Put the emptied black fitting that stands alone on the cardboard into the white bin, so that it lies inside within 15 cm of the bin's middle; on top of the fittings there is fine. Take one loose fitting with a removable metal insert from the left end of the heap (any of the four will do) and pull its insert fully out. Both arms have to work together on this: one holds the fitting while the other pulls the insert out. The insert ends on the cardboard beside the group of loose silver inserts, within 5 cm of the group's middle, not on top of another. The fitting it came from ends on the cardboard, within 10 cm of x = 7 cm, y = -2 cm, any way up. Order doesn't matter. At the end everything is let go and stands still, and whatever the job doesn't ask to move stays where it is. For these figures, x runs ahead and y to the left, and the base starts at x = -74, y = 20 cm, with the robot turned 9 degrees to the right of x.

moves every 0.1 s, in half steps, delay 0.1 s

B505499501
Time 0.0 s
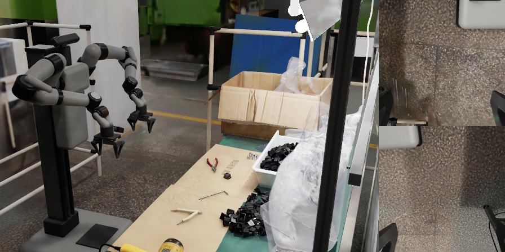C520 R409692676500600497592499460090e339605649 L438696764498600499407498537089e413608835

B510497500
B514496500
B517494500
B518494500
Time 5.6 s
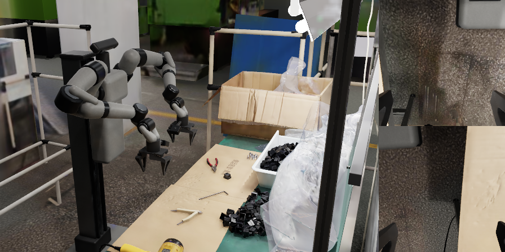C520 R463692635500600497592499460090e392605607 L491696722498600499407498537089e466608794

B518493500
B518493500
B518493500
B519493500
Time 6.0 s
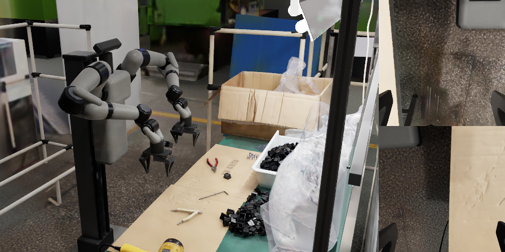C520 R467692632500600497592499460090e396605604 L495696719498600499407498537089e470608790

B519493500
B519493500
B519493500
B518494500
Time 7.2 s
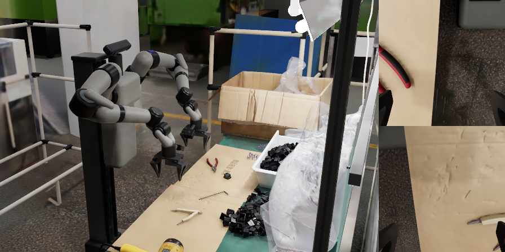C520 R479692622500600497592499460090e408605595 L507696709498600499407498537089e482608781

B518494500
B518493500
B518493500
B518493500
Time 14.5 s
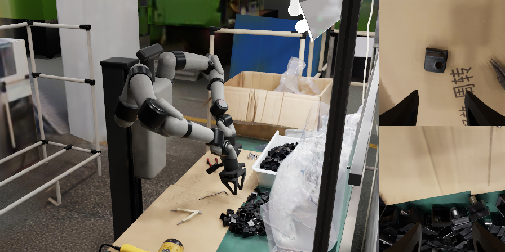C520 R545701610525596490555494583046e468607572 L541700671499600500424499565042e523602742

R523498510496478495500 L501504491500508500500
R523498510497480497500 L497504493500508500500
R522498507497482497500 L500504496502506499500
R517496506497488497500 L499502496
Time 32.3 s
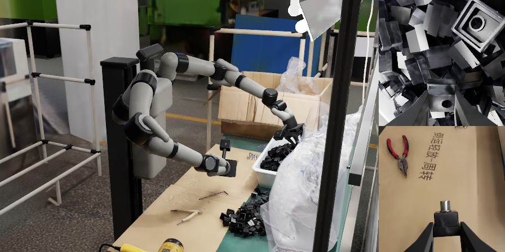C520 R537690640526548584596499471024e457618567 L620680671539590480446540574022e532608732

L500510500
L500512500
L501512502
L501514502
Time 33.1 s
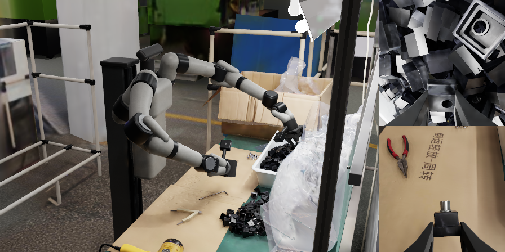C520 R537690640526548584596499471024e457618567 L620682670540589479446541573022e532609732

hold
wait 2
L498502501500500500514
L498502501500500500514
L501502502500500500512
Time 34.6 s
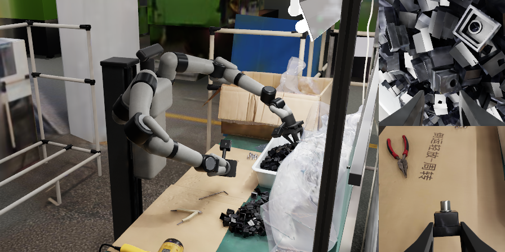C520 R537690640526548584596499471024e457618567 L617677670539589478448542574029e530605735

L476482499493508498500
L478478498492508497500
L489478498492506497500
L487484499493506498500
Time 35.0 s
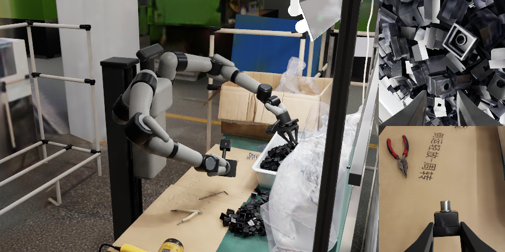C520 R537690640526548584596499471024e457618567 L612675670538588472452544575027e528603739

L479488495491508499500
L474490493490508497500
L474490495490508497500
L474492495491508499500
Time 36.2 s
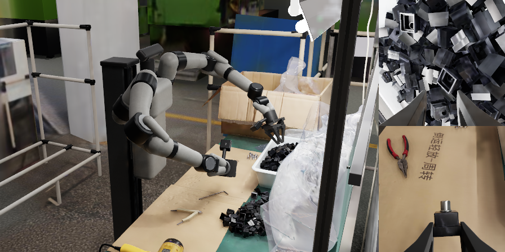C520 R537690640526548584596499471024e457618567 L596673667531583453465556575027e521600746

L483496496493508498500
L484496498493506498500
L478496498493508498500
L471496496493510498500
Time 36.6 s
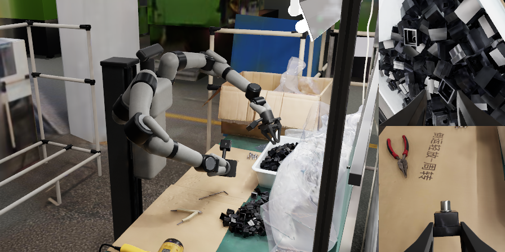C520 R537690640526548584596499471024e457618567 L592673666528580448469559575027e520599748

L473496497492510497500
L474496495490510497500
L473496496491508499500
L482496498495506498500
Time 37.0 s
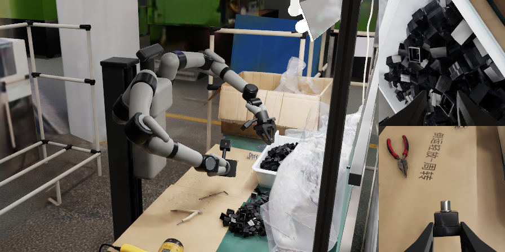C520 R537690640526548584596499471024e457618567 L586673665525577442475563573027e518599750

L482496498495506498500
L480496497493508498500
L473500496491510499500
L473500496491510499500
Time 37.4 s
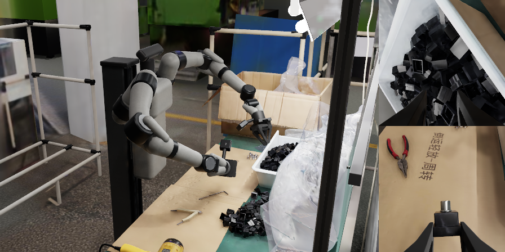C520 R537690640526548584596499471024e457618567 L581673665522575437479566572027e516598751

L471500496491510499500
L473498496490510497500
L484498498495506498500
L482500498496506500495
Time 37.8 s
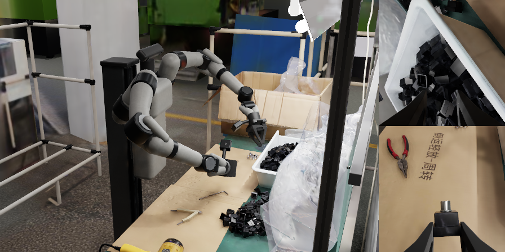C520 R537690640526548584596499471024e457618567 L575674664518571432484570569027e515598752

L477498496493508498495
L471502496491510499500
L473502496491510499500
L473502496491510499500
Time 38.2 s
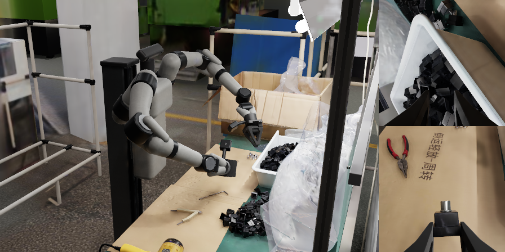C520 R537690640526548584596499471024e457618567 L571674663514569429487573568022e514599753

L473502496491510499500
L482500498495506498500
L482500498495506498500
L479500495492508497500
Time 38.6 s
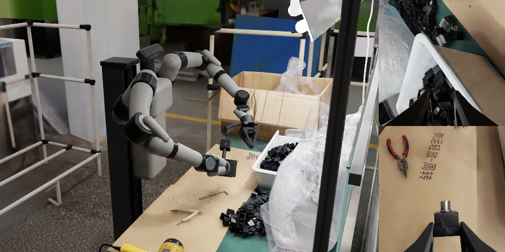C520 R537690640526548584596499471024e457618567 L565675662510565425492576564022e514599753

L473506496491510499500
L471506496492510501500
L473504496491510499500
L473504496491510499500
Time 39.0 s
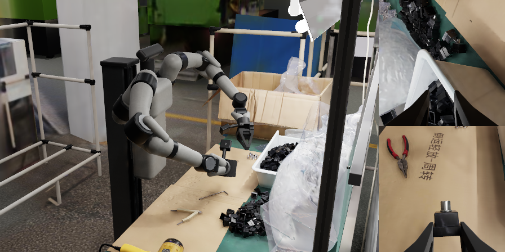C520 R537690640526548584596499471024e457618567 L560677661505561421496579561022e514600754

L480504497494506500500
L481502496493506498500
L479502495492508497500
L473506496493510498500
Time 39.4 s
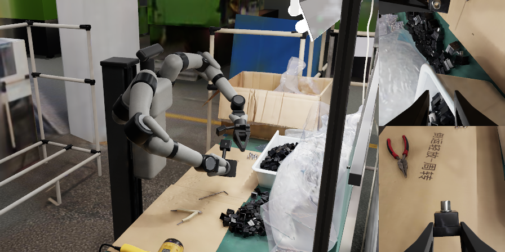C520 R537690640526548584596499471024e457618567 L555678661501557418500582557022e514602754

L473506496491510499500e499520509
L473506496491510499500e500522511
L473508497492510501500
L478506500494506500500
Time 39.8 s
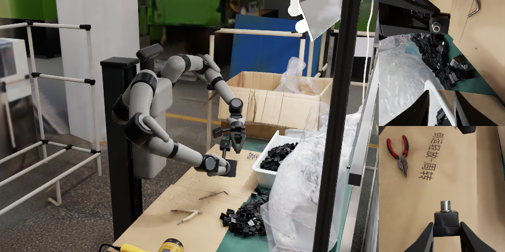C520 R537690640526548584596499471024e457618567 L550680660495553415504585553022e514605755

L484502493493506498500
L480506488493508498500
L480508486493508498500
L480508482491508499500
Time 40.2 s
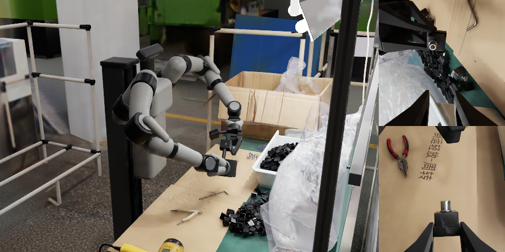C520 R537690640526548584596499471024e457618567 L545682659490550414506587550022e514607756

L483506485491508499500e504532505
L486504486493506498500e501532508
L481508490494506500500
L487514494
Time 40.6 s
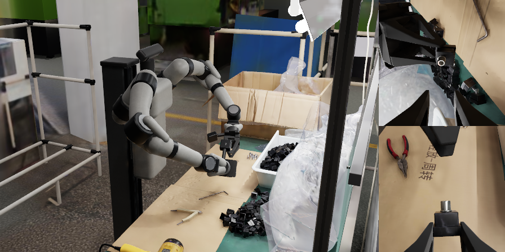C520 R537690640526548584596499471024e457618567 L541682655486545412509589544022e516612756

L498504488497504499500
L501500485
L499504485497504499500
L501504487e501526504
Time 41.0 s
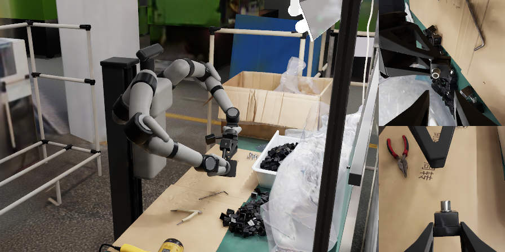C520 R537690640526548584596499471024e457618567 L539684654483544412509590543022e516614755

L502502489e500528506
L495506491497502499500
L492512497
L499504492
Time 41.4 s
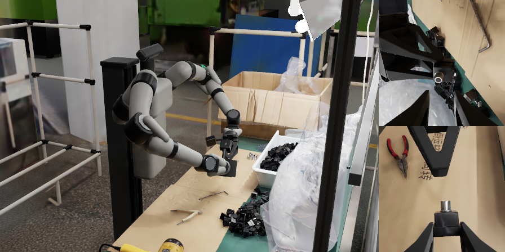C520 R537690640526548584596499471024e457618567 L539685652482543411511590541022e517619756

L503500490497502499500
L502502489
L503504490499502498500e499526503
L502502489499504498500e499528503
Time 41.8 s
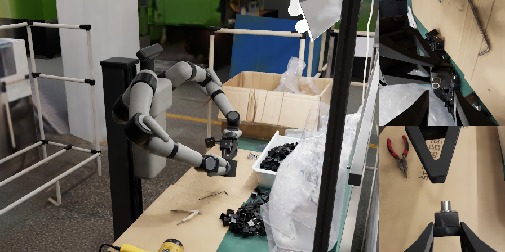C520 R537690640526548584596499471024e457618567 L539686650482542411511591541022e517620755

L495506491
L492508495500502500500
L500500494
L503500497
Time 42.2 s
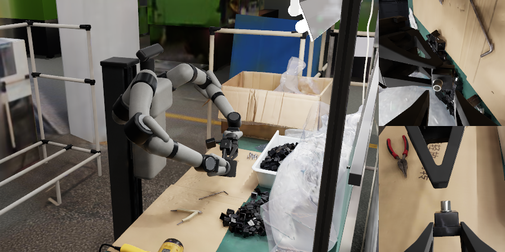C520 R537690640526548584596499471024e457618567 L538686649480541411511591540022e517624755

L503500497
L503500497
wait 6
L500500496
L501502491
L501502491
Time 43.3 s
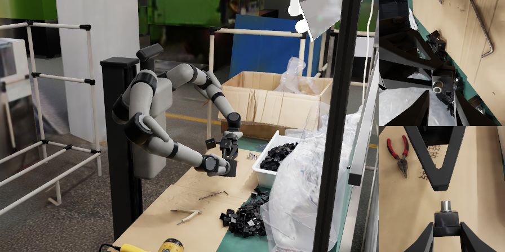C520 R537690640526548584596499471024e457618567 L538687648480541411512591540022e517625755

L501502491
L501504491e498520501
L503502490e496524501
L495502493
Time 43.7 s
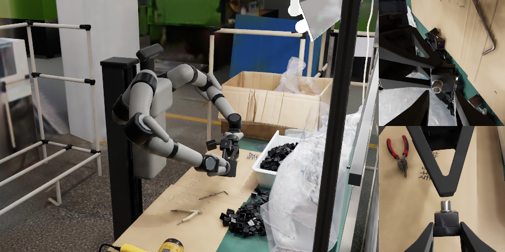C520 R537690640526548584596499471024e457618567 L540687646482542411513591540022e518627755

L489502494
L493500492
L492500490
L494502490
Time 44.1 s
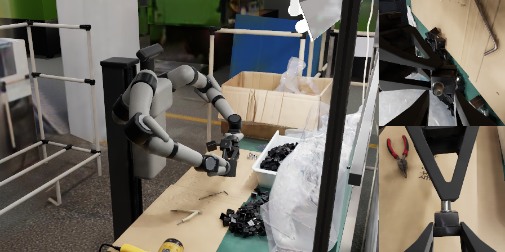C520 R537690640526548584596499471024e457618567 L539688645482542411513591540022e518629755

L495504493e496520501
L497502497e494516502
L494500500
L491498499
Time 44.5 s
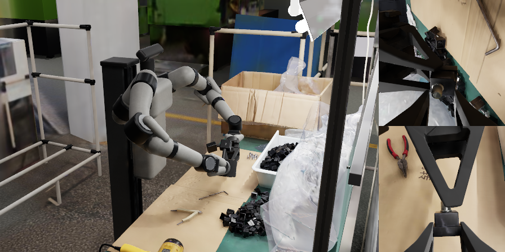C520 R537690640526548584596499471024e457618567 L540688644482542411513591540022e517632755

L492498501
L492500501
L494500502
hold
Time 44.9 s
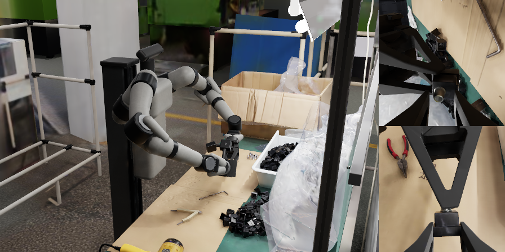C520 R537690640526548584596499471024e457618567 L539688643481542411513591540022e517632755

hold
hold
L500500500498500501478
L500500500498500501478
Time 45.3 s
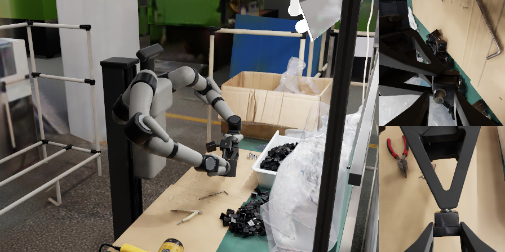C520 R537690640526548584596499471024e457618567 L538688643481541411513591540016e517632755

L500502500500500500492
L500502500500500500494
L500500500500500500494
L500500500500500500494
L502498506
L504496509
L505492519
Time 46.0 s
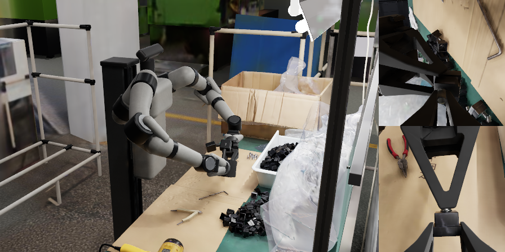C520 R537690640526548584596500471024e457618567 L538688644481541411512591539007e517631755

L506490528
L507490523
L512490519503500497494
L517490521505502496494e495490508
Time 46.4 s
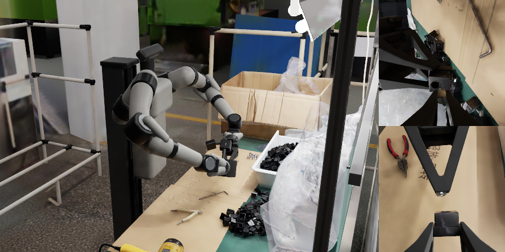C520 R537690640526548584596500471024e457618567 L539688648480542412512591541007e516628756

L521492526507502495494e494490511
L513500523507500497494
L507510523511500500494
R500502500 L516506524514500497494
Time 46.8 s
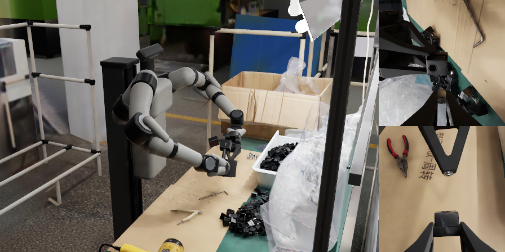C520 R537690640526548584596500471024e457618567 L542686652480545413515589543007e515627758

R501504502498500501490 L521504526513502495494
L525504527512500493494
R499502503 L525504527514500492494
R499502503496500501490 L523504526514502492494
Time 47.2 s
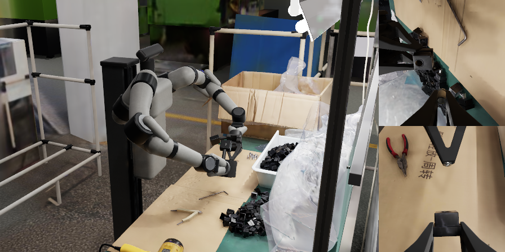C520 R537690640526548584596500471024e457618567 L543688656479552417516585550007e515624758

R498504505 L525502527512500493494
R498502507494498500490 L525504525513500495494
R497504510494498500490 L525506527515500494494
R498502511494496500490 L526502524514502492494
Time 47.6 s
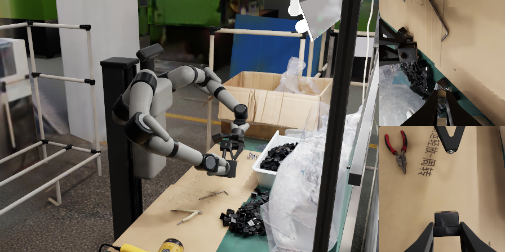C520 R537691640525551582595500470024e457617568 L547690662480561423519579558007e516621758

R497504510494498500490 L525500525512502493494
R495504510494498500490 L527502526512500493494
R497504508 L519502516509500495494
R499504509496498501490 L520502518510500494494
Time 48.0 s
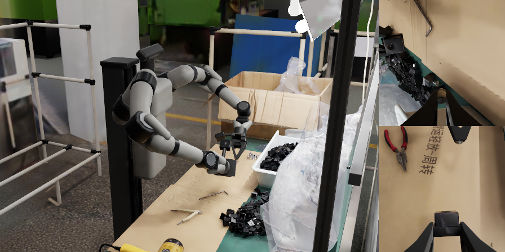C520 R537692642525554581596500471024e458617568 L550691666481567428522574563007e516620758

R497506510493498503490 L521502522512502493494
R496504512492496501490 L525502527514502492494
R496504512491496499490 L525504527514500492494
R498506511492498501490 L525504527514500492494
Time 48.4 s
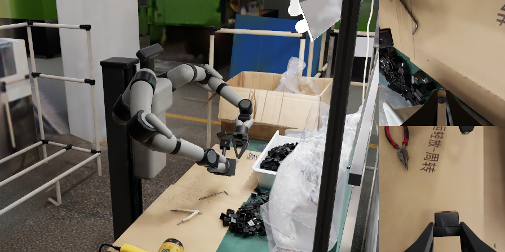C520 R536693643523557579596500472024e459616568 L553692671482573434524568569007e516618758

R496506512492496501490 L525504527512502493494
R497502510 L522500517509502495494
R499502509496498500490 L521502516509500495494
R497506510493498503490 L520502518510502494494
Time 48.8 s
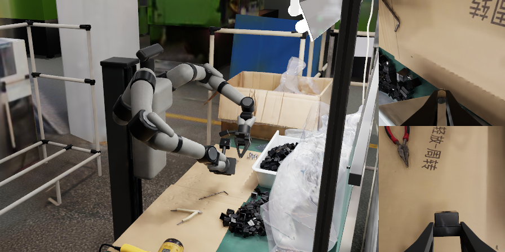C520 R536693644522561576596500473024e461616569 L556693676483578440526562574007e516617758

R496506512492496501490 L524502523514502492494
R497502514492496501490 L526502524513502491494
R497504510492498501490 L526502522512502491494
R496504512492498501490 L525504525514502492494
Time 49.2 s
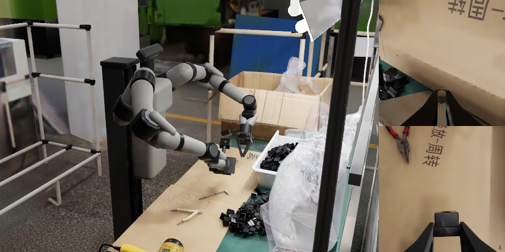C520 R536695646520565573597500474024e462615569 L559694680485583447529555578007e517617757

R497504510 L518500514509502495494
R497504510496496500490 L520498512509502495494
R498504507494498500490 L522502519510502494494
R497506510492498501490 L526502524512502493494
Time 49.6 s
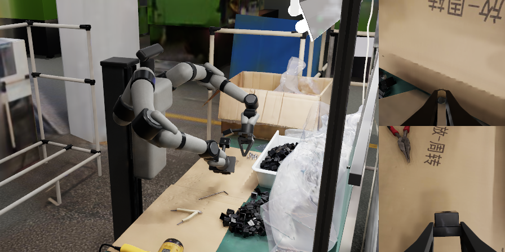C520 R535695647519568571597500474024e464615570 L561696684485587453531549581007e518617757

R496504512492496501490 L526502524514502492494
R496504512492496501490 L526502522514502492494
R498504511492496501490 L525500520512502493494
R498504507494498500490 L520500514508500493494
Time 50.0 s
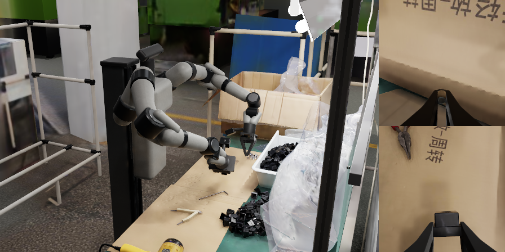C520 R535696648517572567597500475024e466614570 L565697689487591461534541585007e518617756

R497504510494498500490 L520498514508500493494
R497506508494498500490 L523502521512502493494
R496504512494496500490 L527502526514502492494
R496504512492496501490 L526500522512502493494
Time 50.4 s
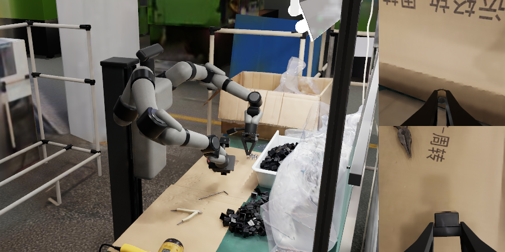C520 R535697650516574565597500476024e467614571 L567698693489594468535534587007e519617755

R498504511492496501490 L526500522512502493494
R498504511491496499490 L526502524512502493494
R497504508494498500490 L520498514508502493494
R497504508494498500490 L520498514508502493494
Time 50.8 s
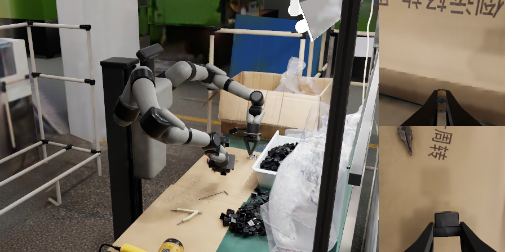C520 R534698651514578561597500477024e470614572 L570699698491597475537526589007e520617754

R497504508494498500490 L524500519512502493494
R496504512494498500490 L526500522512502493494
R496504512494498500490 L524500519510502494494
R497502510494496502490 L522500517510500494494
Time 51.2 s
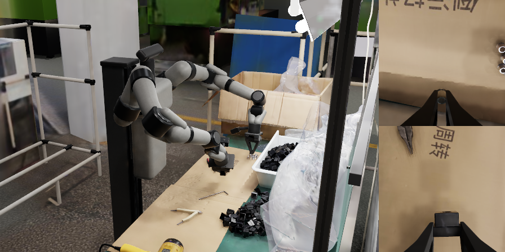C520 R534699652514580558597500478024e471614573 L573700702493598482539519590007e521618753

R497502508494496502490 L521498516510500494494
R498504507494498502490 L518498512509502495494
R496504506 L516500513507502495494
R496502506 L514498508505502496494
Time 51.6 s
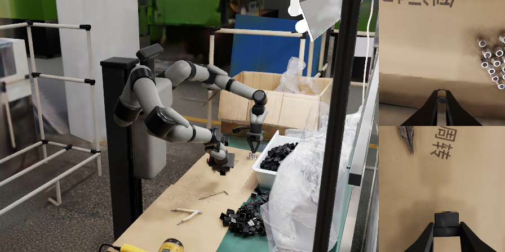C520 R534699653512582555598499479024e473614574 L576701705495599488540513591007e522618753

R497504503496498501490 L512498508505500496494
R497504503 L514498508505500496494
R498502505 L516498509507500495494
R497502503496500500490 L514498509507502495494
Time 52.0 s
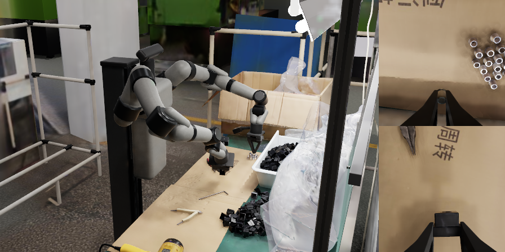C520 R534700654511583554598500480024e474614575 L577702707496600491540510591007e522618752

R497504503 L514496508504502494494
R498502505 L512498508505500496494e504486494
R496500506 L514498508e505486492
R495502504498498501490 L519494504502500495494
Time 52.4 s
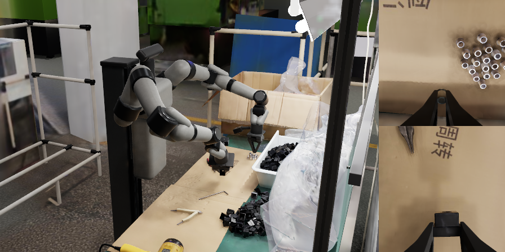C520 R534700654512584553598499479024e475614575 L577702709497600495541505591007e522618752

R496502506 L521492498502500493494
R498502505496498501490 L516496502502500495494
L517498504504500494494
L516496507505500496494
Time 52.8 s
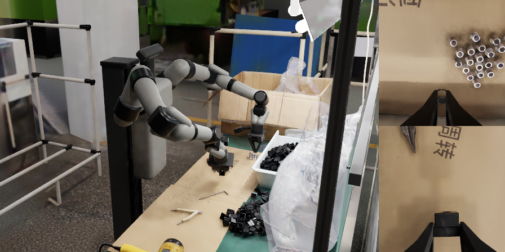C520 R533700655511585552598499480024e476614575 L578702711498600497542503591007e523617751

R498502501 L515496505505502496494
L512496504
L511494500
L509496501
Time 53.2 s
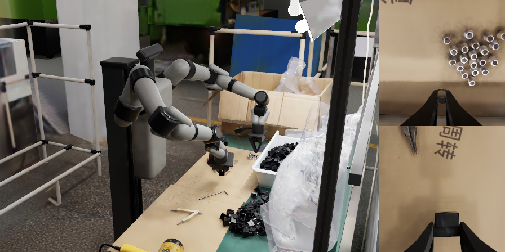C520 R533700655511585551598499480024e476614576 L580703712499600500542501591007e523617750

L509494501
L508496499
L508496499
L506496498
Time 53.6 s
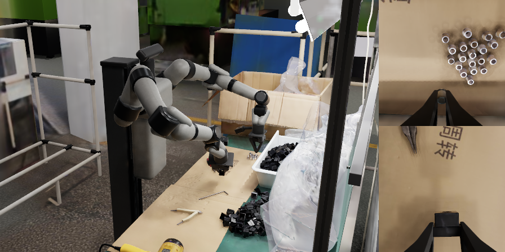C520 R533700655511585551598499480023e476614576 L580703712499600500542500591007e523617750

L504496499
hold
hold
hold
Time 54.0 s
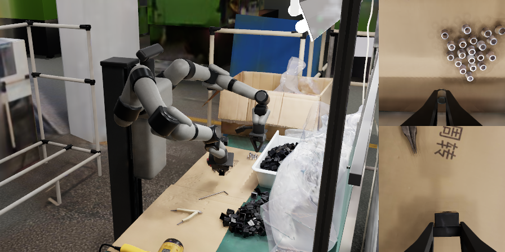C520 R533700655511585551598499480023e476614576 L581702712500600500542500591007e524617750

R500504500 L503510501
R500508500 L503520501
R501508502 L503526501
R500508500 L497526499
R500508500 L499522498
